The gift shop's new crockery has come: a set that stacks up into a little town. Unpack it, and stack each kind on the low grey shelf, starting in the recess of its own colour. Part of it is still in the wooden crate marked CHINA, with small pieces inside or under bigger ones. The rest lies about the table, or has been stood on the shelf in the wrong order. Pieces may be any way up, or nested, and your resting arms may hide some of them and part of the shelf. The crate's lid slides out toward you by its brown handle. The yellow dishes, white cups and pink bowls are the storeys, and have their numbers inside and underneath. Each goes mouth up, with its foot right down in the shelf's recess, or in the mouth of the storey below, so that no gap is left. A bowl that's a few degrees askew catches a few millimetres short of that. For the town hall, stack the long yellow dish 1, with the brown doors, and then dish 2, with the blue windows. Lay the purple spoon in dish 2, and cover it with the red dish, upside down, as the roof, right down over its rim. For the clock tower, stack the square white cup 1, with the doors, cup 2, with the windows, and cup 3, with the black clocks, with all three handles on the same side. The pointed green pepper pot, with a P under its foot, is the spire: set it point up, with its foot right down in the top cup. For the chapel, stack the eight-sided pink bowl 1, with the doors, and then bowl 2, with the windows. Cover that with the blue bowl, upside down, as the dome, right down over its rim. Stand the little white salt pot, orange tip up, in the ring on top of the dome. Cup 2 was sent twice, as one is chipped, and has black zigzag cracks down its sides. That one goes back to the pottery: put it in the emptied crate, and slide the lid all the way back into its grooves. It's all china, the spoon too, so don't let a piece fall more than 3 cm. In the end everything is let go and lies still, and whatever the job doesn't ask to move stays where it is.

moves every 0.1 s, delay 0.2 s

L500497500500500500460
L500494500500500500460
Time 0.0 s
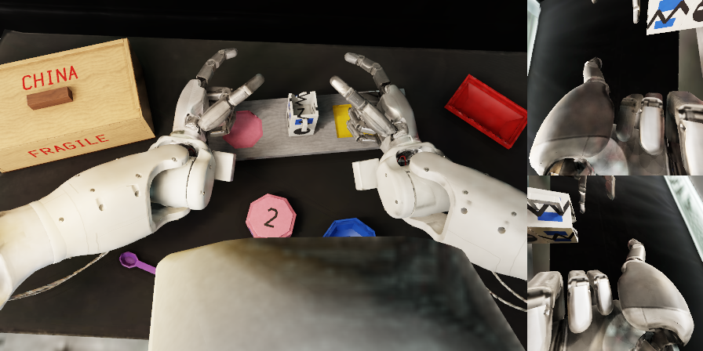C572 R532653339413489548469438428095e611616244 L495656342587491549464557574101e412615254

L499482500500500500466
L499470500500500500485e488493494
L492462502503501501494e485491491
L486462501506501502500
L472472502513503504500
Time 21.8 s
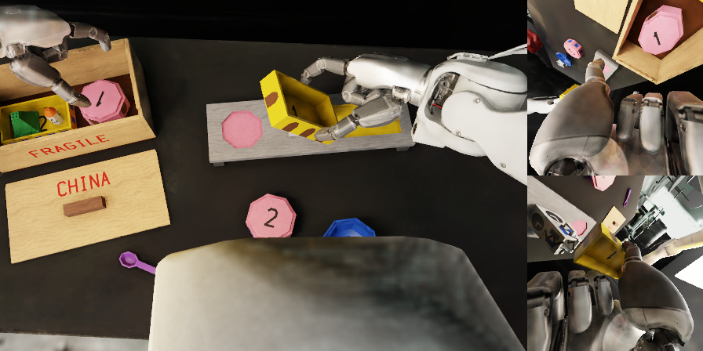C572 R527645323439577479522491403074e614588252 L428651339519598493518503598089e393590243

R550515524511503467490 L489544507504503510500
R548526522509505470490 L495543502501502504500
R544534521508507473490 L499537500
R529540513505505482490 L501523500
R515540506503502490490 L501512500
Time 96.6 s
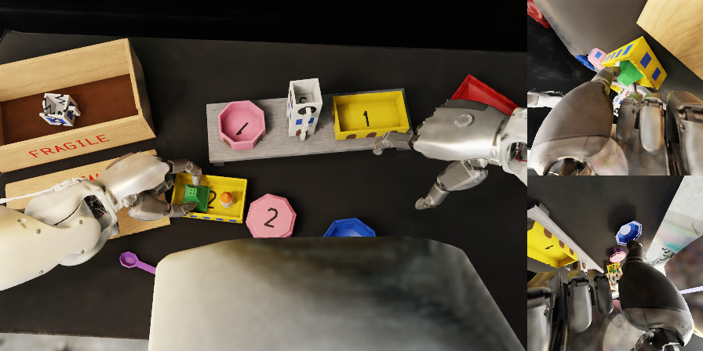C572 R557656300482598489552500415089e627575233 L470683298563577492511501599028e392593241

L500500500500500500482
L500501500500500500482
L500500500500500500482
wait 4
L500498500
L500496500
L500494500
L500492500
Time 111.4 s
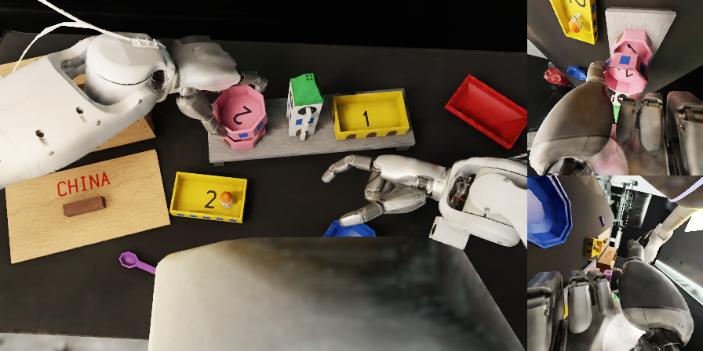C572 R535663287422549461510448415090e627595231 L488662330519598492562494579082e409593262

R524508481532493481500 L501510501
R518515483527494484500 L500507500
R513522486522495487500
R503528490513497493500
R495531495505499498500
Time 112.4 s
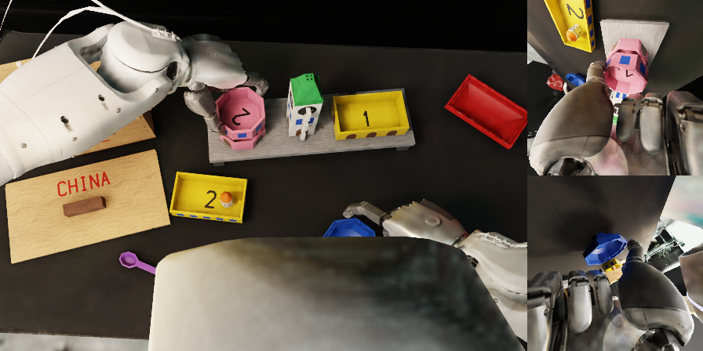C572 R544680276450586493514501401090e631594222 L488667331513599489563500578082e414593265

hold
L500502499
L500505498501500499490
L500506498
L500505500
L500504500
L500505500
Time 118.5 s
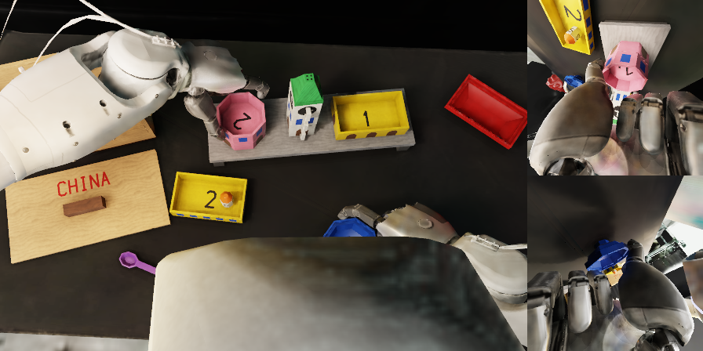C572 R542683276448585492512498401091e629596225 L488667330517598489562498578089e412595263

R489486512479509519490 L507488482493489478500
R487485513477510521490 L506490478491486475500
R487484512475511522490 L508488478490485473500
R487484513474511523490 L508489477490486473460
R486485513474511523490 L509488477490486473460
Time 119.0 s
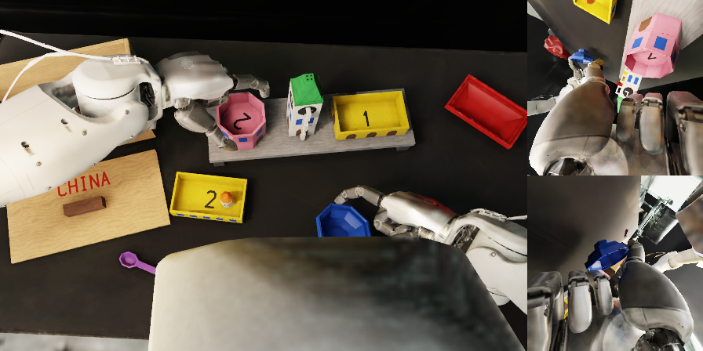C572 R537675282421556476502462407091e628598228 L493659321556581484542488590089e403599254

R486485513475511523490 L508488477490485472481
R486484512475510523490 L508489476490485472500
R486484512475510523490 L508490477491487474500
R487484513475511523490 L509490479491487476500
R487484513474511523490 L511494485494491483500
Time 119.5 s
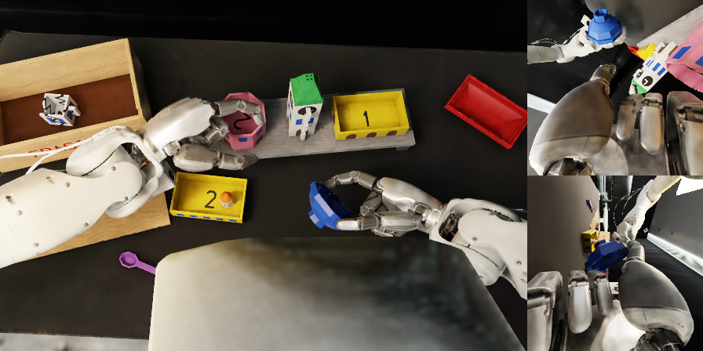C572 R530668289402505480510424435091e624603232 L498652309592539494510492599047e398606244

R486485512474511523490 L514498490496495490500
R486485512475511522490 L514500496498498495500
R487484512475511522490 L512502499
R486484512474511523490 L506501500
R486484512474511523490
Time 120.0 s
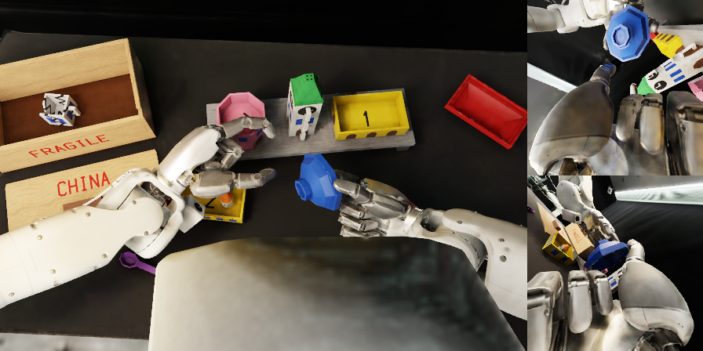C572 R524660296409460511536411472091e621610235 L504651305598522500500498600047e399611241

R487485511477510522490
R488486510478509520490
R491495507484506514490
R494504504491504508490
R497508502496502504490 Le500505496
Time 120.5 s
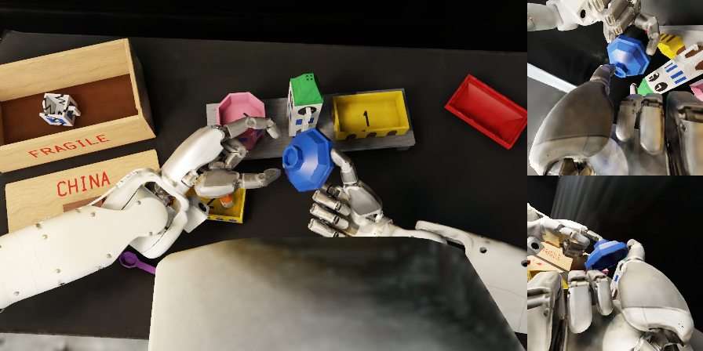C572 R517654301432443546564423498091e617615235 L505651304598522500500498600047e399612241

R499509501 Le500505495
R500505500
hold
R499498500
R500498500
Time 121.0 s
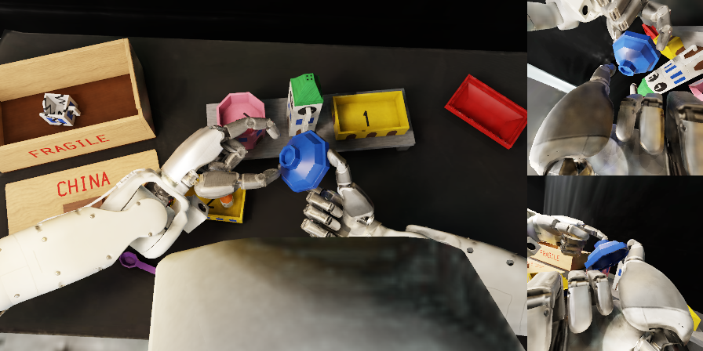C572 R517658302435442550566425500091e615617236 L505651304598522500500498600047e399613240

hold
hold
hold
L504501500
L509502500
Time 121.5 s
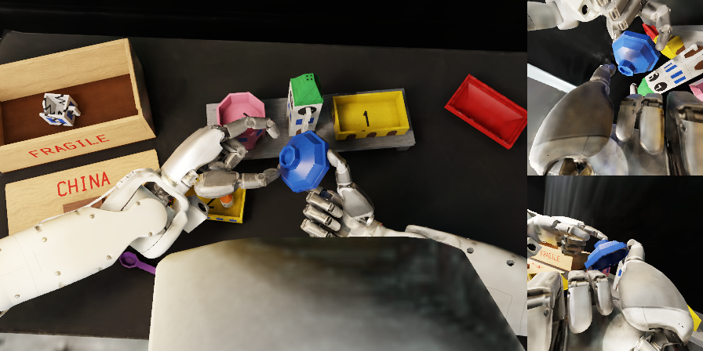C572 R517657301435442549567425500091e615617236 L505651304598522500500498600047e400613241

L510502500
L509502500
L507501500
L506501501
L504501501
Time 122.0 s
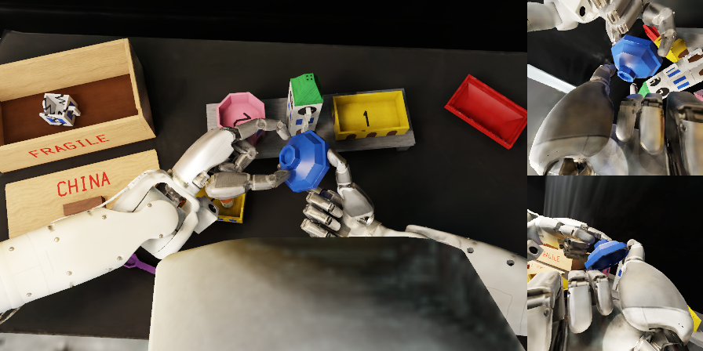C572 R517657302435442549567426500091e615617236 L509652304598522500500498600047e401615242

L503501500
L501501500500499501460
L500500501500499501460
L500500500500500500473
L500500500500500500473
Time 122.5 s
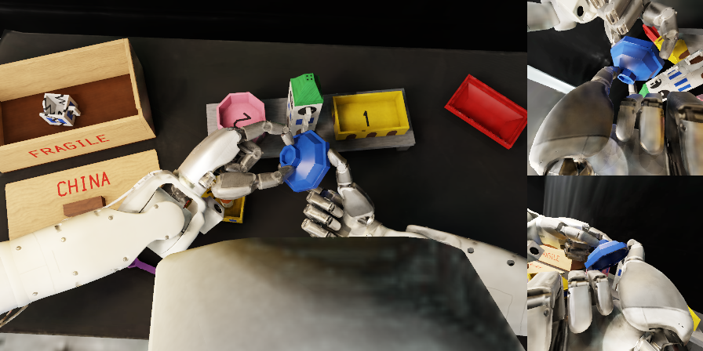C572 R517657302435442550567425500091e616617236 L511652304597522501499498600030e402616243

L499500500500500500473
hold
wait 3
R499500500500500500514
R500500500500500500507
R500500500500500500507
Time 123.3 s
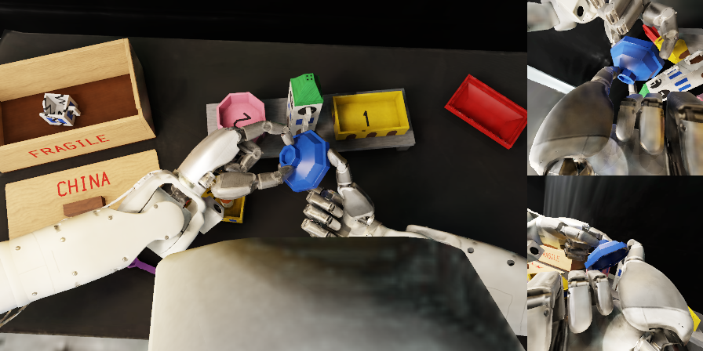C572 R517657302435442550567425500091e615617236 L511652304598522501499498600030e402616243

hold
hold
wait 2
R502502499
R504504497
R508508494
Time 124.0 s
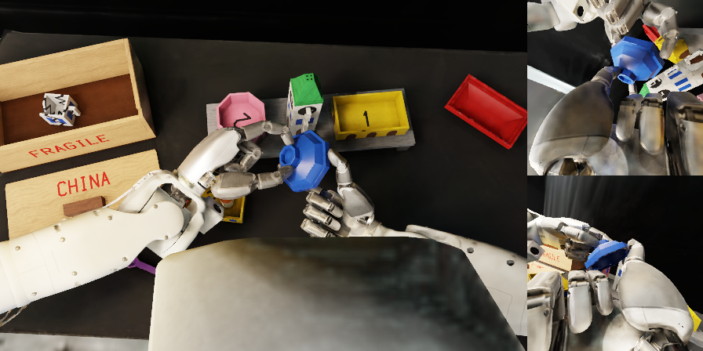C572 R517657301435442549567426500092e616617236 L511652304598522501500498600030e402616242

R512511492
R509508495 L496500500
R504504498 L492500500
R501502499 L479499502500500502490
L468498504500500503490
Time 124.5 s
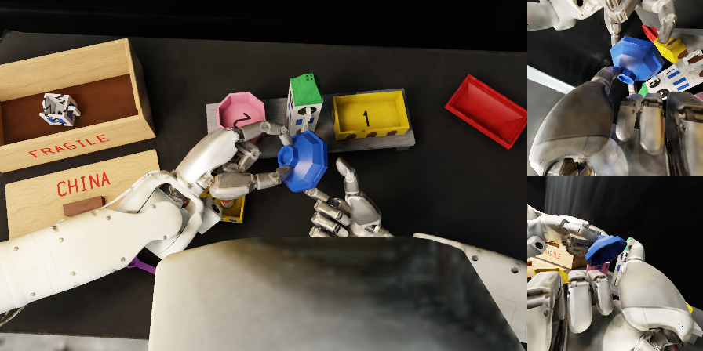C572 R520660299435442549567426500092e617617234 L509652304597522501499498600030e401614242

L467497514499499511490
L471495521499498519490
L479493526499497524490
L487493529499497527490
L495491530499497528490
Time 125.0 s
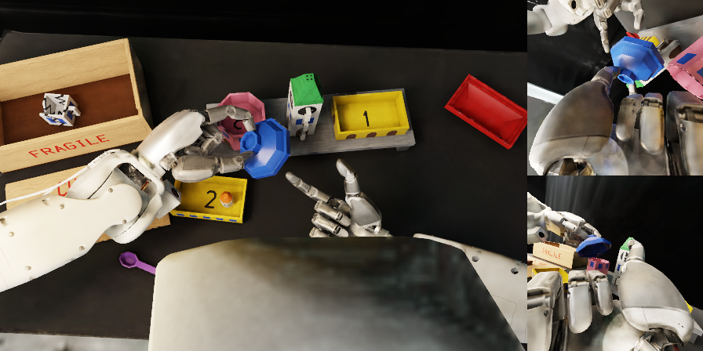C572 R521660299435442549567426500092e617617234 L494651313588547503496500600030e395604241

L498491530498497528490
L500494527499498524490
L499496525499498522490
L499509515499498515490
L500519508500499507490
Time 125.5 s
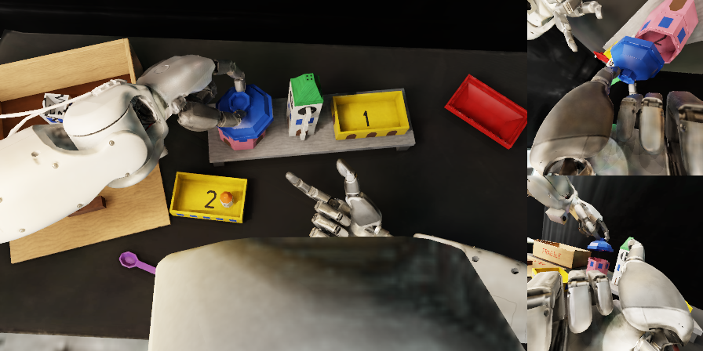C572 R521661299435442549567426500092e617617234 L491649328555583505491501600030e398598249

L500520503
L501512501
L501505499
L501501499
hold
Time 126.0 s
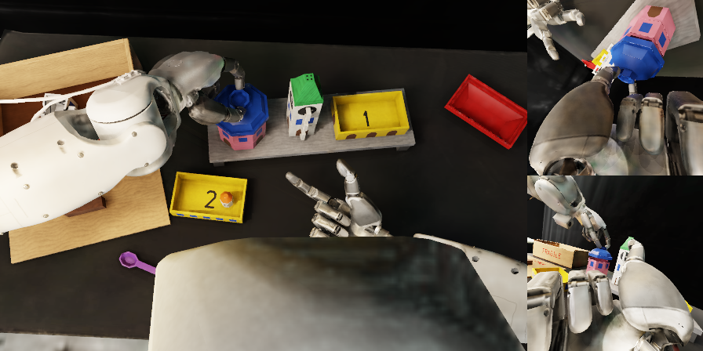C572 R521661299435442549567426500092e617617234 L491656330550587505490500599030e401599253

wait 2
L500502500501500500490
L500505499
L500506499
L500504500
L500504500
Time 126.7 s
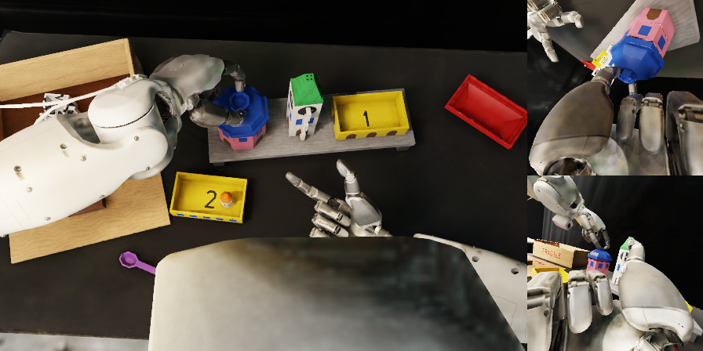C572 R521661299435442549567426500092e617617234 L491657330550587506490499599030e402600253

L500505500
L500505500
L500504500
L500502499
hold
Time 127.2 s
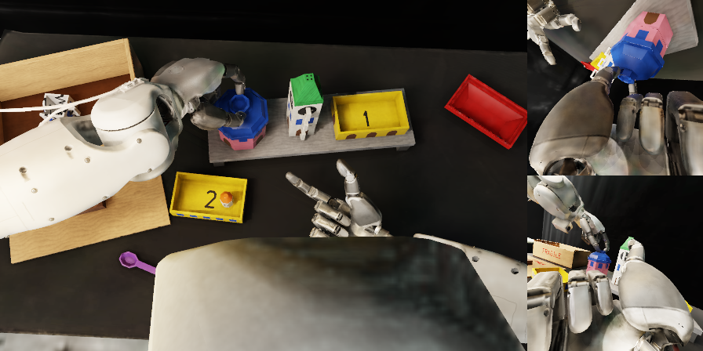C572 R521661299435442549567426500092e617617234 L491660330550587506490499599030e402600253

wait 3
L500500500501500501521
L500500500501500501521
L500500500500500500518
hold
hold
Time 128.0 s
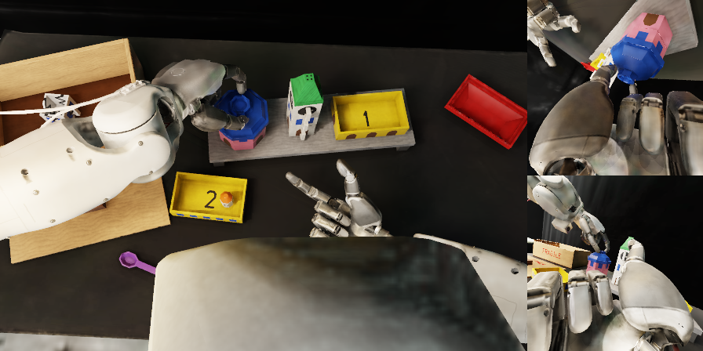C572 R521661299435442549567426500092e617617234 L491660329549587506490499599044e402600253

hold
hold
R500496500500500500460 L499496500
R500492500500500500460 L498491500
R498482500502498500460 L497481500
R496475499504497499478 L496473500
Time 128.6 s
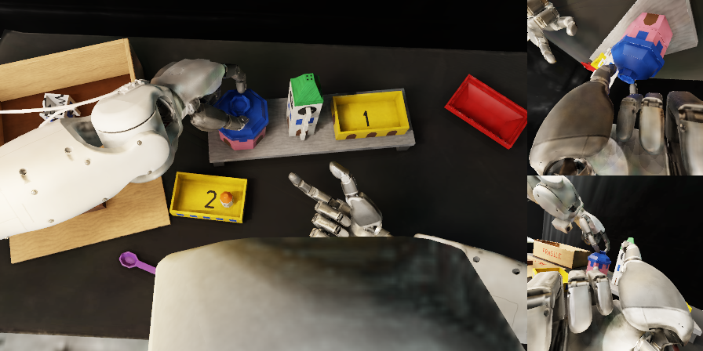C572 R521659298435442549567426500051e617617234 L491658329549587506490499600044e401599252

R487484494513489497490 L497473496500502498500
R478495489520481496500 L500478490500505497500
R472503484526475494500 L500498477502510493500
R471508481530471492500 L498514466503513489500
R472510480531471491500 L490526459503512489480
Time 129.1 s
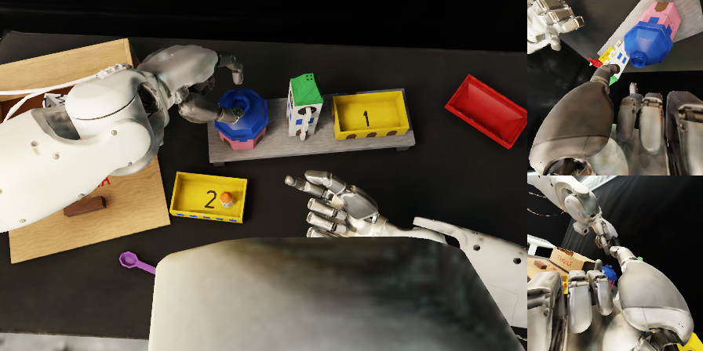C572 R512654294422438512562422495028e614615240 L490648324555583503499497600044e397596247

R474510480532472490500 L486527457504510490480
R478510481532472488500 L479529457505507494491
R480509482532473488500 L475529458505506497500
R483509485533474487500 L469529457504505502500
R485509488534475486500 L466529456504503506500
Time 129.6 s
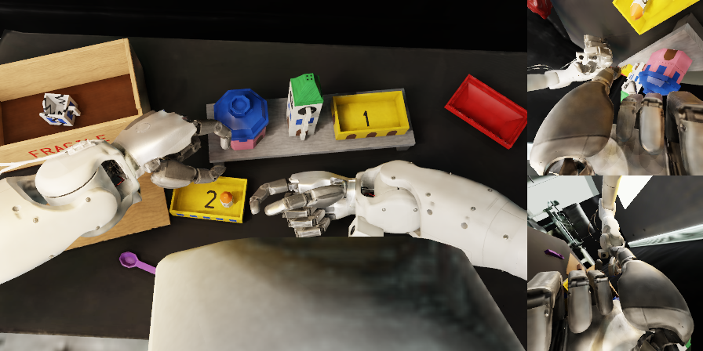C572 R500660284426471440551418476028e601614254 L482662302567574498516488598025e389595233

R487508493535477486500 L462528454502504511500
R488509496536478486500 L460528451500506515500
R490509501537479485500 L459527452498507518500
R491509505538480485500 L459526451497508520500
R491509511539482485500 L470521464497507515500
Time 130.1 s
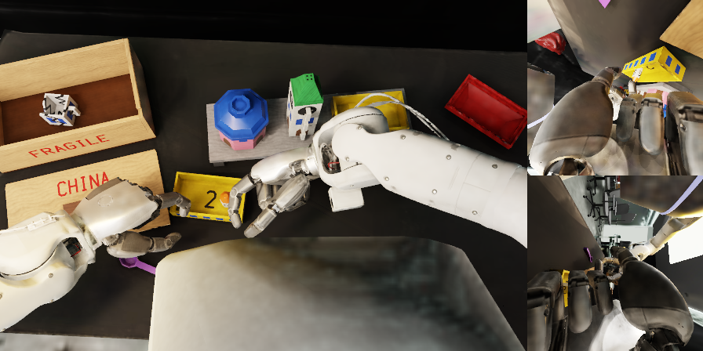C572 R493666280461540417547431445028e591603264 L462677277548588494528491595025e384589220

R491509514539483485500 L481518476497505510500
R490509518540485486500e482480510 L492514488498503505500
R489510521542486487500e480483508 L498511496
R488509521540487489500 L501506500
R487508521539488490500
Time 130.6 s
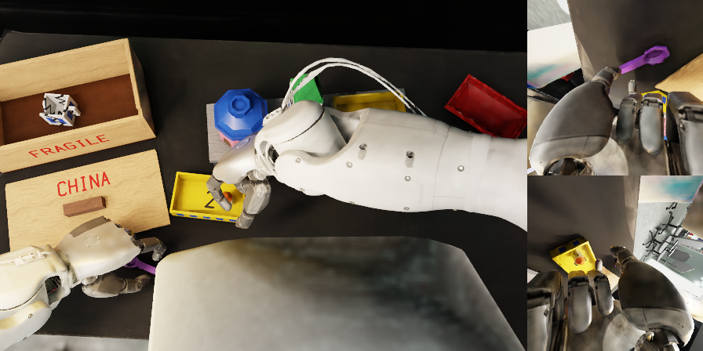C572 R489671289500594466553471421028e581591271 L453686265532594487537500593025e383585215

R490509515528491494500
R493510509517494496500
R497511506509498498500
R499510501
R500506500
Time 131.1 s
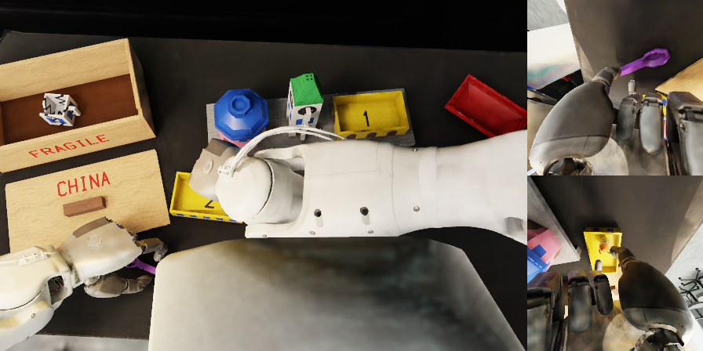C572 R484676296512599511563501422028e572588273 L453687265532594487537500593025e383585216

hold
hold
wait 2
R499506500
R498512500500498499500
R499513500
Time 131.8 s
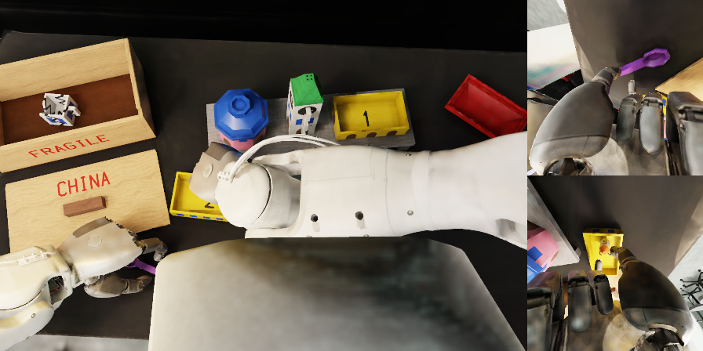C572 R484679297512599511563501422028e571590273 L453687265532594487537500593025e383585216

R500512500
R501511500e503515498
R501509500e505515497
R502506500
R500504500
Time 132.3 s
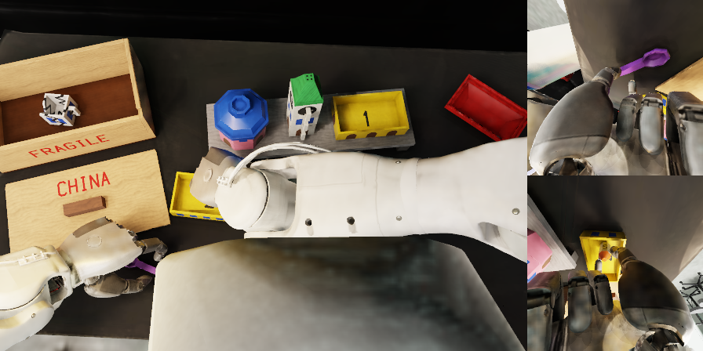C572 R484685297513598512564501423028e570594273 L453687265532594487537500593025e383585216

R500502500500500500472
R500501499500500500472
R500500499500500500483
R500500500500500500483
R500500500500500500483
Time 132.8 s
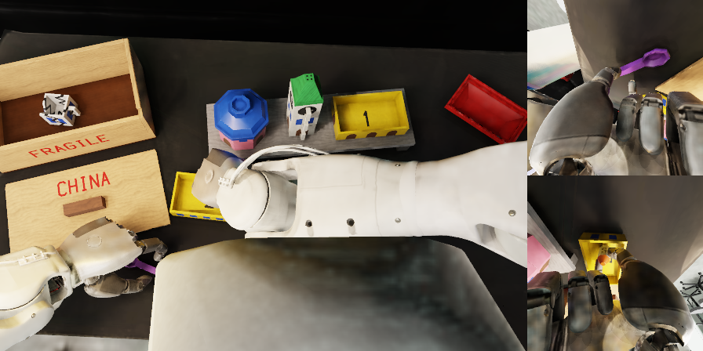C572 R484686297513598512564501423019e571595272 L453687265532594487537500593025e383585216

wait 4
R500498500
R500496500
R501488500
R501481500
R501473504e510492500
R501468506e512490500
R504460518500497501490
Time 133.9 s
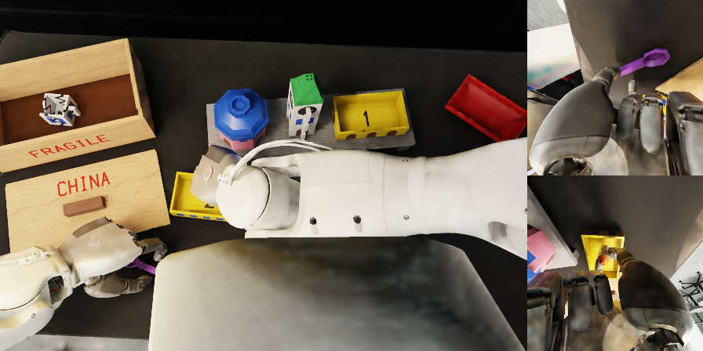C572 R484678297513598512564501423019e573591273 L453687265532594487537500593025e383585216

R506453528501495501490
R508452537502495501490
R508455539502494501490
R509462541502495501490
R509467541502494501490
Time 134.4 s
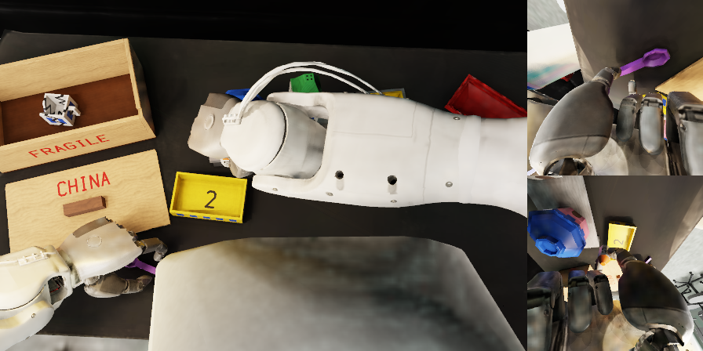C572 R487654312510598514570503429019e577580272 L453687265532594487537500593025e383585216

R508475536502494501490
R506481532502495501490
R503500520501497501490
R502516509
R501518502
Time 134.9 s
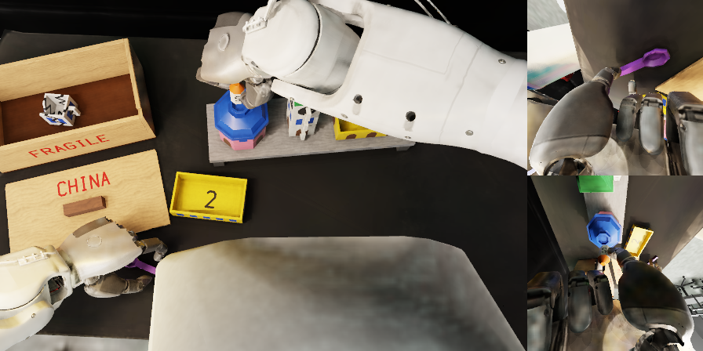C572 R491644330507598519576507435019e577574272 L453687265532594487537500593025e383585216

R500511501
R499505500
hold
hold
hold
